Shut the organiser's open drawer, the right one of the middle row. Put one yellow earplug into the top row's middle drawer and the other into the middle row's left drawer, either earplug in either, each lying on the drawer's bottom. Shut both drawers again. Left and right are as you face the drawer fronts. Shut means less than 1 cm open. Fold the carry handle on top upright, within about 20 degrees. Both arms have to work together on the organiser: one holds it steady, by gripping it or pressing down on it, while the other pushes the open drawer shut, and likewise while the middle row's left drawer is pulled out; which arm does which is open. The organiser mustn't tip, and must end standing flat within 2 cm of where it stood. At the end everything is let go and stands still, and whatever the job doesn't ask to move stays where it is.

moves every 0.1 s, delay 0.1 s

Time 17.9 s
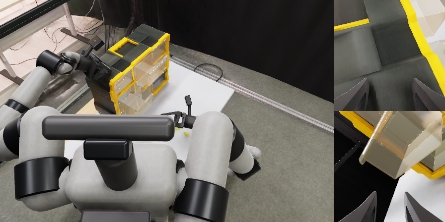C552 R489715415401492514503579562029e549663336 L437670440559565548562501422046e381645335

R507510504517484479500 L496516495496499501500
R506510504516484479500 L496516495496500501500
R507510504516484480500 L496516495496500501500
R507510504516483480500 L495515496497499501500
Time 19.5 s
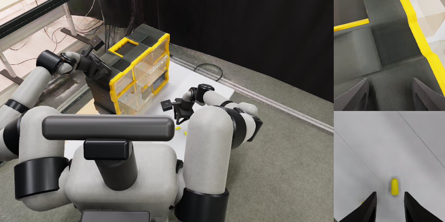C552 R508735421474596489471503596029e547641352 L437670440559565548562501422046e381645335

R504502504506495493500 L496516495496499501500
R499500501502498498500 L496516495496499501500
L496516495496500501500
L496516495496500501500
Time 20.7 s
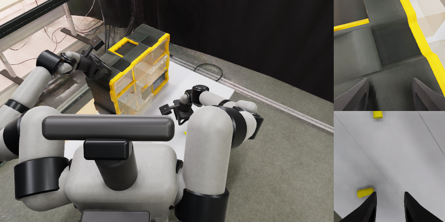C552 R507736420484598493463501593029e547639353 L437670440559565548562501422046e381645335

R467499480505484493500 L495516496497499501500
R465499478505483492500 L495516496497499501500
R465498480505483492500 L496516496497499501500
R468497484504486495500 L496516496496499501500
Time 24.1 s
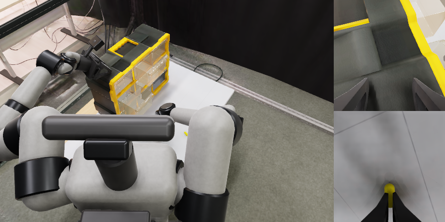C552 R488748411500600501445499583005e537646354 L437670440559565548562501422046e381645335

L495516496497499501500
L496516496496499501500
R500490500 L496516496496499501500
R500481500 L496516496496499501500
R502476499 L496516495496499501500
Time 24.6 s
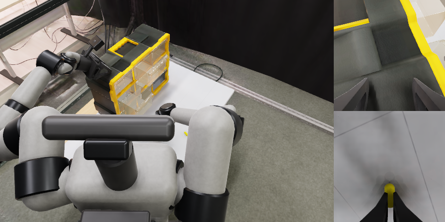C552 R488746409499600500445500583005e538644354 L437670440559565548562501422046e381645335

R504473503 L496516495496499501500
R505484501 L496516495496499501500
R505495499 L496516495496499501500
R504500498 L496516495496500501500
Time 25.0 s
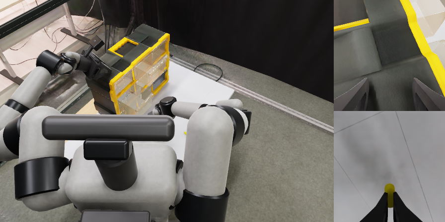C552 R488738412499600502445498583005e541640355 L437670440559565548562501422046e381645335

R502501496 L496516495496500501500
R501501497 L495516496497499501500
R501501497 L495516496497499501500
L495516496497499501500
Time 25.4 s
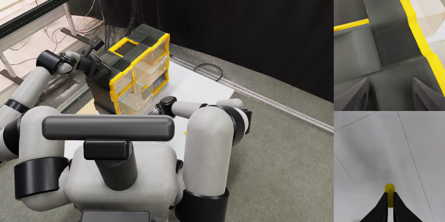C552 R489739411500600501445499583005e541640355 L437670440559565548562501422046e381645335

L496516496496499501500
L496516495496499501500
L496516495496499501500
R505491497500499500500 L496516495496499501500
R509483494501497501500 L496516495496499501500
R512465494502495500500 L496516495496499501500
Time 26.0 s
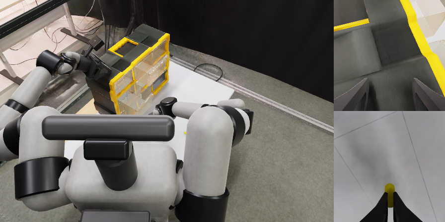C552 R489737407499600499443500582005e544636354 L437670440559564548562501422046e381645335

R512447501504494500500 L496516495496500501500
R506434505505492501500 L496516495496500501500
R504432505505492501500 L496516496497499501500
R497434506504490501500 L495515496497499501500
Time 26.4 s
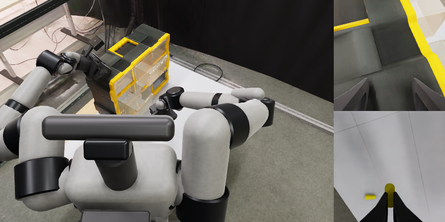C552 R491717407498600504436496577005e552624352 L437670440559564548562501422046e381645335

R490436510505489502500 L496516496496499501500
R471450523505489502500 L496516496496499501500
R456463533505489502500 L496516496497499501500
R443483536505489502500e462516526 L496516495496499501500
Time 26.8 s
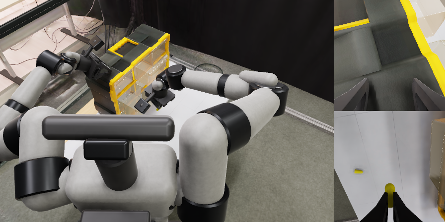C552 R485694413495599509426490567005e552613352 L437670440559564548562501422046e381645335

R440497532504489502500e455523526 L496516495496499501500
R453517522501492502500 L496516495496500501500
R466528515501495501500 L496516495496500501500
R480536508501497501500 L496516496497499501500
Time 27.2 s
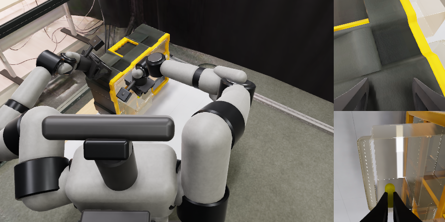C552 R466696426493599513419487557005e537621361 L437670440559564548562501422046e381645335

R488539504 L496516496497499501500
R491532502 L496516496496499501500
R492526500 L496516495496499501500
R492520500 L496516495496499501500
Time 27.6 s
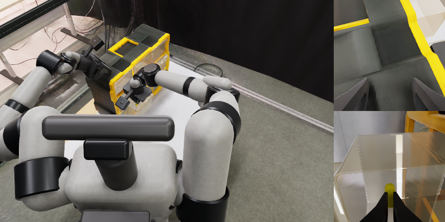C552 R464710427492599513419487557005e530628362 L437670440559564548562501422046e381645335

R493518501 L496516495496499501500
R494510501 L496516495496500501500
R495503501 L496516495496500501500
R495498501 L495516496497499501500
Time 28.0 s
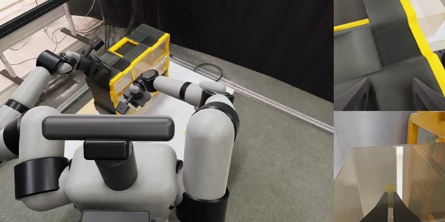C552 R463715427492599512419487557005e528631362 L437670440559564548562501422046e381645335

R496498502 L495516496497499501500
R496498502 L496516496497499501500
R496499502 L496516496496499501500
R497499501 L496516495496499501500
L496516495496499501500
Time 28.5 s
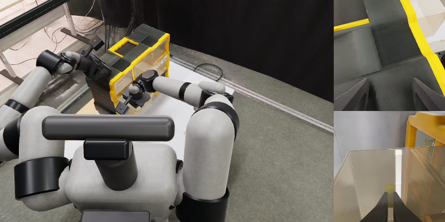C552 R462715427492599512419486556005e528632362 L437670440559564548562501422046e381645335

L496516495496500501500
L496516495496500501500
R500500501500500500511 L496516496497499501500
R500499501500500500511 L495516496497499501500
R500499500500500500506 L496516496497499501500
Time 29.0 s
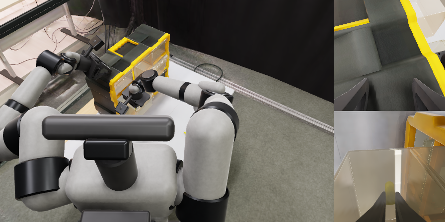C552 R462715427491599513418486556013e528632362 L437670440559564548562501422046e381645335

L496516495496499501500
R502490499 L496516495496499501500
R503480499 L496516495496499501500
R506463500 L496516495496499501500
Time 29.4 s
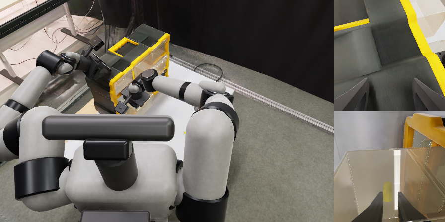C552 R461712427490599512418485555015e530629362 L437670440559564548562501422046e381645335

R510453500 L496516495496499501500
R517459496504501504500 L496516495496500501500
R522468493509501509500 L496516495496499501500
R535488486515500514500 L495516496497499501500
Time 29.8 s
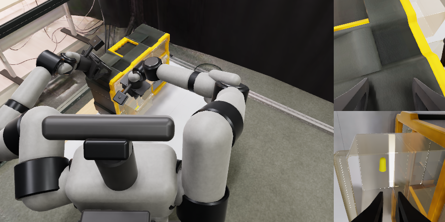C552 R464693426483596520419475553015e541622358 L437670440559564548562501422046e381645335

R543504478518499518500 L496516496496499501500
R540520481519499520500 L496516495496499501500
R533528487519499520500 L496516495496499501500
R517538491517499520500 L496516495496499501500
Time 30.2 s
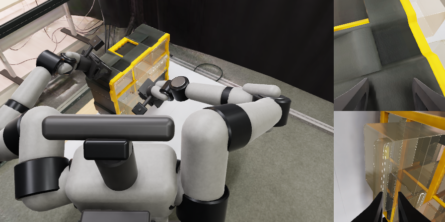C552 R476696420456577546430439536015e558623347 L437670440559564548562501422046e381645335

R505546493516498519500 L496516495496499501500
R496540500511499513500 L496516495496500501500
R490529502506500509500 L496516495496500501500
R478508512505499505500 L496516496497499501500
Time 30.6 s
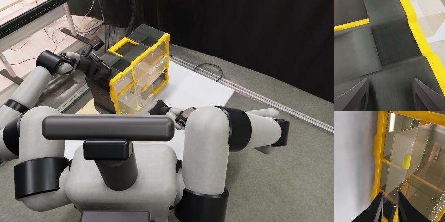C552 R477712417442560555442422524015e560635342 L437670440559564548562501422046e381645335

R474500519503500502500 L495516496497499501500
R472500518 L496516496496499501500
R472500518 L496516495496499501500
R471499518 L496516496496499501500
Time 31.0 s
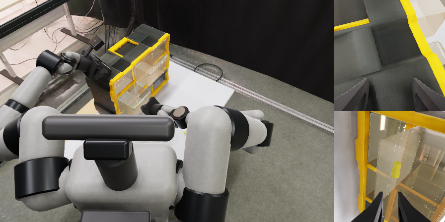C552 R467712426440556557444419520015e551642347 L437670440559564548562501422046e381645335

R471499517 L496516495496499501500
R472499516 L496516495496499501500
R473499516 L496516495496499501500
R479499512 L496516495496499501500
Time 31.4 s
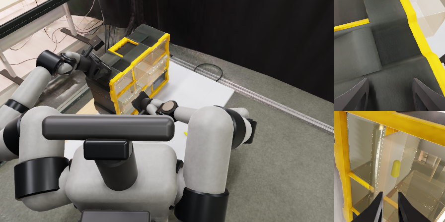C552 R457712433440556557444419520015e543645351 L437670440559564548562501422046e381645335

R485499508 L496516495496500501500
R489501505 L496516495496500501500
R490501505 L496516496497499501500
R494501503 L496516496497499501500
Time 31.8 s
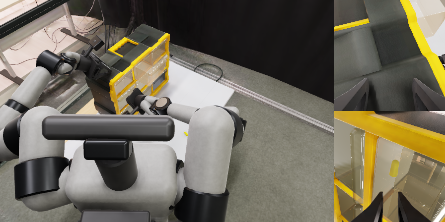C552 R452712436440555558445419520015e538646353 L437670440559564548562501422046e381645335

R497501501 L496516496496499501500
R498501500 L496516495496499501500
R498501500 L496516495496499501500
R498501500 L496516495496499501500
L496516495496500501500
R498501500 L496516495496500501500
L496516496497499501500
R506501495499500500517 L496516496497499501500
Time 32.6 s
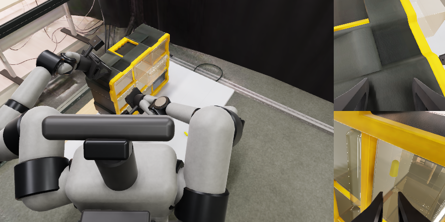C552 R451712436439555557445419520015e538646353 L437670440559564549562502422046e381645335

R515500489499500500517 L496516496496499501500
R531503483499497496510 L496516495496499501500
R544509481499496492500 L496516495496499501500
R554513486499490484500 L496516495496500501500
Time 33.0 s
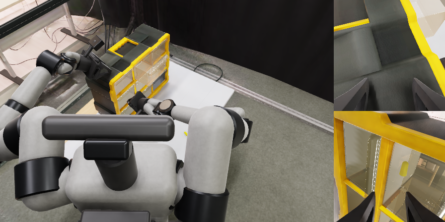C552 R460715429440559554440422519032e544643352 L437670440559564549562502422046e381645335

R555515489499483479500 L496516495496499501500
R555516491500481476500 L496516496497499501500
R557518492500482475500 L496516495496499501500
R556520489499482475500 L496516495496500501500
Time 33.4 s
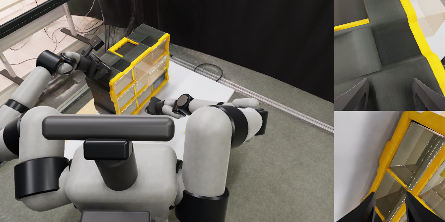C552 R480722423449578537417445500032e550633352 L437670440559564549562502422046e381645335

R555518490499482476500 L496516495496499501500
R554516490499481476500 L496516496497499501500
R553516490499481476500 L496516495496499501500
R545515490499482479500 L496516495496500501500
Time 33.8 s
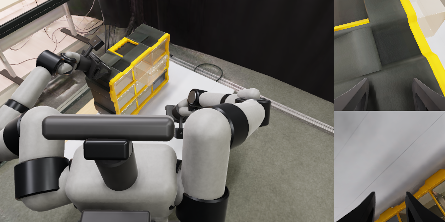C552 R501729418468591525406473479032e549627353 L437670440559564549562502422046e381645335

R539514491499483481500 L496516495496500501500
R531511493499487485500 L496516496497499501500
R523508495499491488500 L496516496497499501500
R510503498500495494500 L496516496496499501500
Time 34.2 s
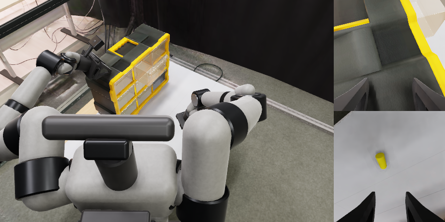C552 R518735414489598518409498458032e547625354 L437670440559564549562502422046e381645335

L496516495496499501500
L496516495496499501500
L496516495496500501500
L496516495496500501500
L496516496497499501500
L496516496497499501500
L496516496496499501500
L496516495496499501500
R499508501 L496516495496499501500
R499516502 L496516495496500501500
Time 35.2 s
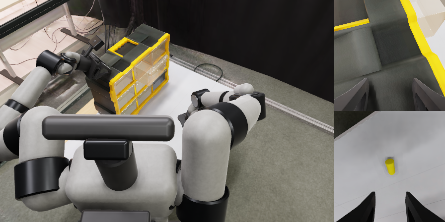C552 R519736414491598519410500457032e546625355 L437670440559564549562502422046e381645335

R498521504 L496516495496500501500
R496525499 L496516496497499501500
R495520500 L496516496497499501500
R496515501 L496515496496499501500
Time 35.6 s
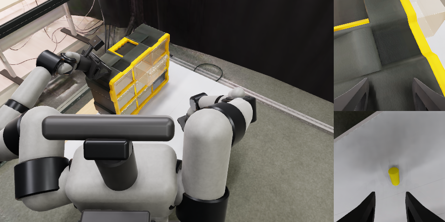C552 R518744416491598519410500456032e541631356 L437670440559564549562502422046e381645335

R498513502 L496516495496499501500
R499513501 L496516495496499501500
R498509500 L496516495496499501500
R497504500 L496516495496500501500
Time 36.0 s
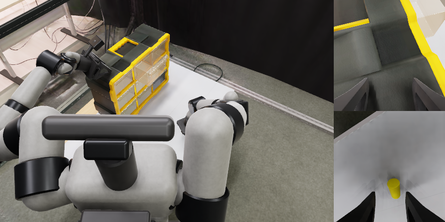C552 R518748416491598519410500456032e538635357 L437670440559564549562502422046e381645335

L496516495496500501500
L496516496497499501500
L496516496497499501500
L496516496496499501500
L496516495496499501500
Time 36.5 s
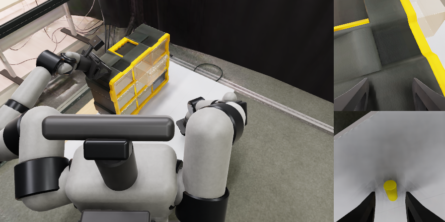C552 R518748416491598519410500456032e538635357 L437670440559564549562502422046e381645335

L496516495496499501500
R500500500500500500476 L497516495496500501500
R501500500500500500476 L496516495496500501500
R500500500500500500489 L496516496497499501500
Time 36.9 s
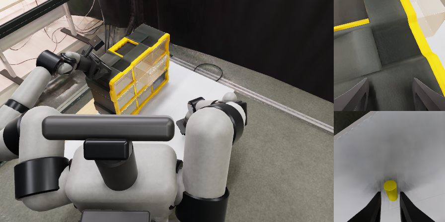C552 R518748416491598519410500456003e538635357 L437670440559564549562502422046e381645335

R500500500500500500505 L496516496497499501500
L496516496496499501500
R500499500 L496516495496499501500
R501490499 L496516495496499501500
R501480498 L496516495496500501500
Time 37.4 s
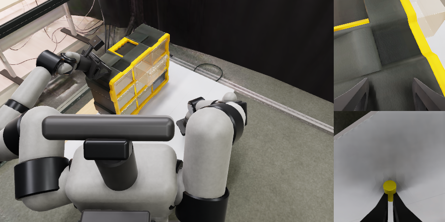C552 R517748416490598519410499457005e538635357 L437670440559564549562502422046e381645335

R504475498 L496516495496500501500
R509472501 L496516496497499501500
R509484499 L496516496497499501500
R507496498 L496516496496499501500
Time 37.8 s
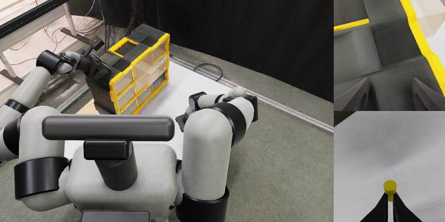C552 R517738416489597520410499456005e543629356 L437670440559564549562502422046e381645335

R505500498 L496516495496499501500
R504502496 L496516495496499501500
R504502496 L496516495496500501500
R504502497 L496516495496500501500
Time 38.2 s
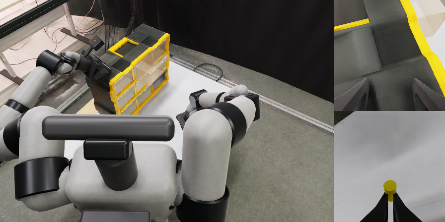C552 R517738417490597520410500456005e544627356 L437670440559564549562502422046e381645335

R503501497 L496516496497499501500
R501501498 L496516496497499501500
L496516496496499501500
L496516495496499501500
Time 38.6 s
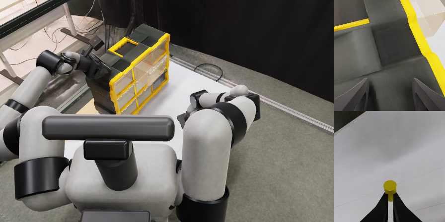C552 R518738416491598519410500457005e544627356 L437670440559564549562502422046e381645335

L496516495496499501500
R496488504499504501500 L496516495496500501500
R492476507499508501500 L496516495496500501500
R486458515499513502500 L496516496497499501500
R484444524500516503500 L496515496497499501500
